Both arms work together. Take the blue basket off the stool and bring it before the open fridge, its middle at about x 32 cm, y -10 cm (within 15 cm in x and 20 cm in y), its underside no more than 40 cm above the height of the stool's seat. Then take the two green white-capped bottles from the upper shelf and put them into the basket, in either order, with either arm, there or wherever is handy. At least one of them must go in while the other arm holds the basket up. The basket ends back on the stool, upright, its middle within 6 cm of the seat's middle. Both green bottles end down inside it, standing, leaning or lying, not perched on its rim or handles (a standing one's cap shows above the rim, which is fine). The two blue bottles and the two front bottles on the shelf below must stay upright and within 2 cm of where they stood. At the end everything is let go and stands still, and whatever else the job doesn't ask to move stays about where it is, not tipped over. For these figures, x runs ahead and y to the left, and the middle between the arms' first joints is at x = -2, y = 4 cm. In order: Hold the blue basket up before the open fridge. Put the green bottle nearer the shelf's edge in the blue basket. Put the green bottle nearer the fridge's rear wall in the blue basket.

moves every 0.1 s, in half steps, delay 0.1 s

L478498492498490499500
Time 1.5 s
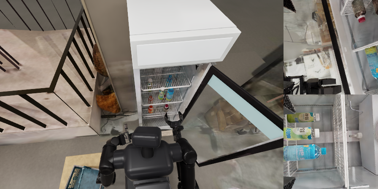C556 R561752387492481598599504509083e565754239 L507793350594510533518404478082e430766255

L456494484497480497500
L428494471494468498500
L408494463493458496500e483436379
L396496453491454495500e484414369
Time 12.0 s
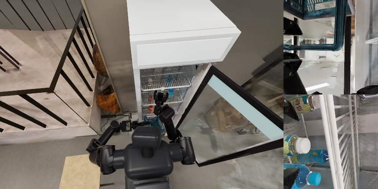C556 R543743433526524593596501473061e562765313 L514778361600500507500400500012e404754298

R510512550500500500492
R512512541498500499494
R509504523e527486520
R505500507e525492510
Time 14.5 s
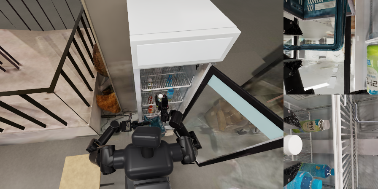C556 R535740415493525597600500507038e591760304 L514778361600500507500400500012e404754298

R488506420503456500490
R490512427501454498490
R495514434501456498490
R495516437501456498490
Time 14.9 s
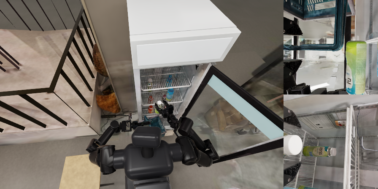C556 R531742398460524588591500542038e611748285 L514778361600500507500400500012e404754298

R494518435500454500490e549426429
R497520438500454500490e537434443
R499528442500456497490
R496532442498456499490
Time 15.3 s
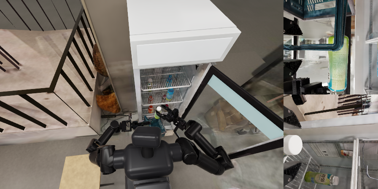C556 R528746384431524568570500571038e620735272 L514778361600500507500400500012e404754298

R491558448500458500490
R492584457500458500490
R490614468497466500490
R492622485499474502490
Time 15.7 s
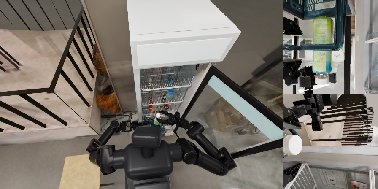C556 R525760373413525543544499590038e622732271 L514778361600500507500400500012e404754298

R490626490497478503490
R491624495499482502490
R475614495499484502490
R463604495499484502490
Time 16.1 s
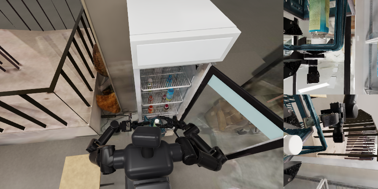C556 R523786370407526528529499596038e616742278 L514778361600500507500400500012e404754298

R435562490500490503490
R417528491
R416504488
R425496487
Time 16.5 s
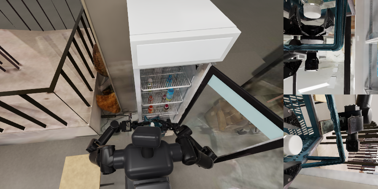C556 R511800368406526522523500597038e607752282 L514778361600500507500400500012e404754298

R455498494
R479504501
R493502505
R496496502
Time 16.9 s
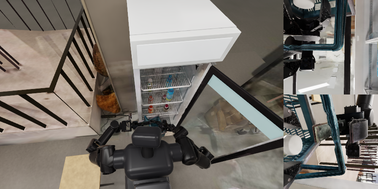C556 R504802366406526522523500597038e604755282 L514778361600500507500400500012e404754298

R496494502
R496494502
R496494502
R496494502
R496494502
R497494500
R497494500
R499496502
R499496502
R499496502
R499496502
R497496500
hold
R500496500500498500514
R500496500500498500514
R502498501500500500512
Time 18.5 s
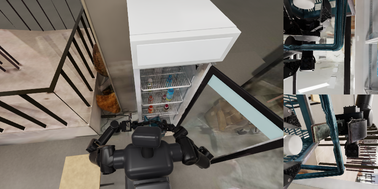C556 R503801367406525522522500597042e603755282 L514778361600500507500400500012e404754298

R505504497500500500506
R530498491
R556496486
R589490496
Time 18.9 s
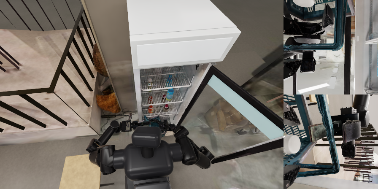C556 R506799366405523522522499598050e605753282 L514779361600500507500400500012e404754298

R609480507
R597446521500512500500
R572414523500522503500
R535388514502524507500
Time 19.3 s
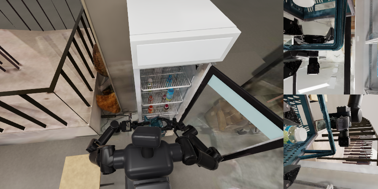C556 R525789369406521527528499596050e615744278 L514779361600500507500400500012e404754298

R518380513504526508500
R509380520504530511500
R507382532504532511500
R503400562508538512500
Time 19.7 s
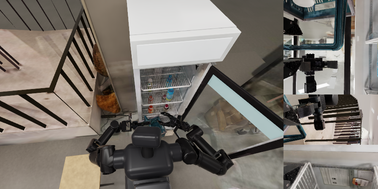C556 R529763375413513548548500588050e620735270 L514778361600500507500400500012e404754298

R501418589510544513500e467550502
R495446610511544515500e450578532
R490464622514542514500
R489480629514542511500
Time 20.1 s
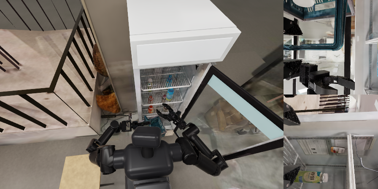C556 R530748396433499574574500567050e613744272 L514778361600500507500400500012e404754298

R488486630514540511500
R481490630514536509500
R477496631511532506500
R470498624509524505508
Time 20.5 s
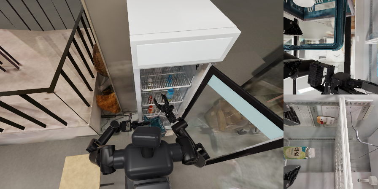C556 R528744422457486589590500543050e595760288 L514778361600500507500400500012e404754298

R468504614507518504508
R475508586504514501509
R483510561500510500506
R493508530
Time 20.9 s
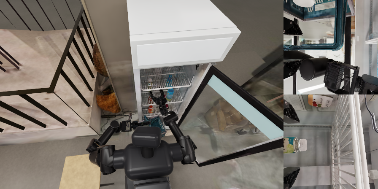C556 R522743442469480593595500532059e580765304 L514778361600500507500400500012e404754298

R497508510
R500510503
R502510501
R502508501
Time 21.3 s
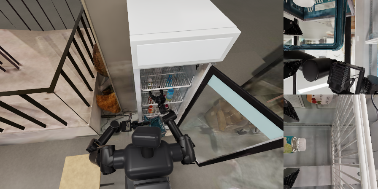C556 R522743445470480593595501530061e577765307 L514778361600500507500400500012e404754298

R502510501
R502510501
R502510501
R502508501
R502508501
R500506500
R500506500
R500506500
R500506500
R500506500
R500506500
R501504498
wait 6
R492500525
R485500550
R475498570
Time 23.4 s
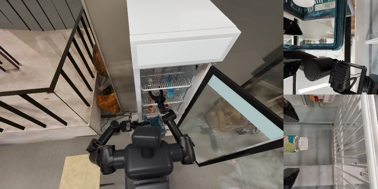C556 R521744448471481594595500530061e576764310 L514778361600500507500400500012e404754298

R472498581e473470579
R475498578e479466579
R477498572
R480500559501498498495
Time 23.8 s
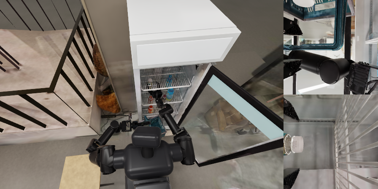C556 R516744463471481594595500530061e570759323 L514778361600500507500400500012e404754298

R480500549501498498495
R493500528
R495498509e507488514
R499498502500500500460e515490510
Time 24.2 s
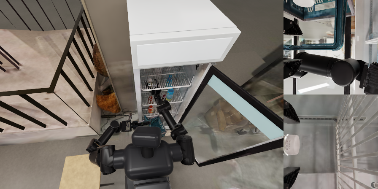C556 R514744471470481593595500531057e565755331 L514778361600500507500400500012e404754298

R500498503500500500460
R497496500500500500460
R500498500500500500463
R500496500500500500463
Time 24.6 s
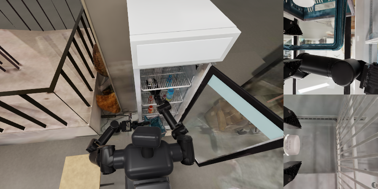C556 R514744471470481594595500530038e567754332 L514778361600500507500400500012e404754298

R500496500500500500463
hold
hold
hold
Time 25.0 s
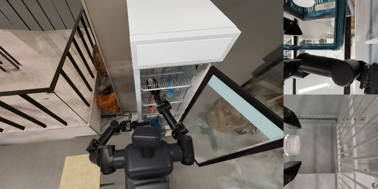C556 R513744471470481594595500530038e567754332 L514778361600500507500400500012e404754298

hold
R500488500506500502490
R500480500507500504490
R499478494507498504490
R500474490509498502490e517494504
R510482466506500502490e540504486
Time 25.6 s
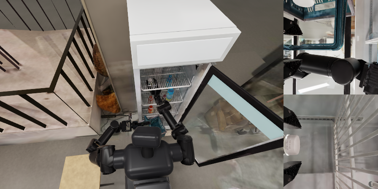C556 R514742470470478593595500531038e568755331 L514778361600500507500400500012e404754298

R515488447
R518484416500498500490
R526480394
R531468378498498499490
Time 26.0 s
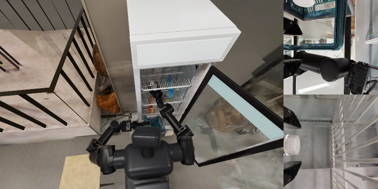C556 R519741457471478593595500530038e580757323 L514778361600500507500400500012e404754298

R532466373494496498490
R535472370496494499490
R534480368500494500490e580482395
R532496368500492500490e572472391
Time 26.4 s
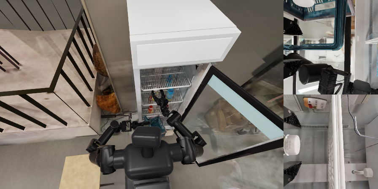C556 R526738432468482593595500532038e599755304 L514778361600500507500400500012e404754298

R532500368497492500490
R526506368497490500490
R516512368498486499490
R508526369497484497490
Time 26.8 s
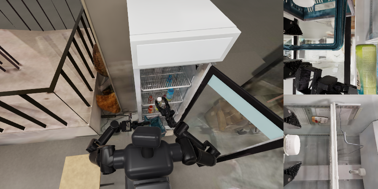C556 R532739405462484591592500538038e614745284 L514778361600500507500400500012e404754298

R500532368496482499490e539426415
R497544372494482498490e521438421
R499556379494484498490
R499582401496486499490
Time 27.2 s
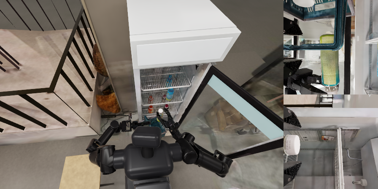C556 R532747379451487586587500550038e621732268 L514778361600500507500400500012e404754298

R500610422496490499490
R504630454
R502632476
R500628490
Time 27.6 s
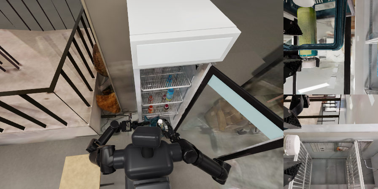C556 R531766365445489583583500555038e617734260 L514778361600500507500400500012e404754298

R499626492
R498600496
R500578497
R500548500
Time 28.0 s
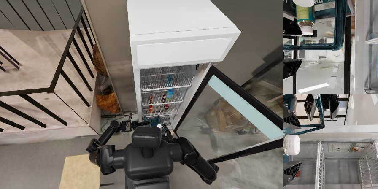C556 R531792362446490583584501555038e603749260 L514778361600500507500400500012e404754298

R499532502e470522501
R497512500e481512497
hold
R500496503
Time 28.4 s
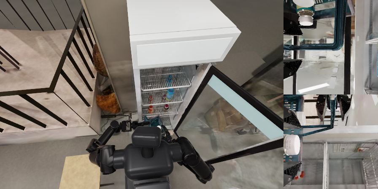C556 R531798362445490583584501555038e598753260 L514778361600500507500400500012e404754298

R500496503
hold
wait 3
R500498500501500498514
R500498500500498500514
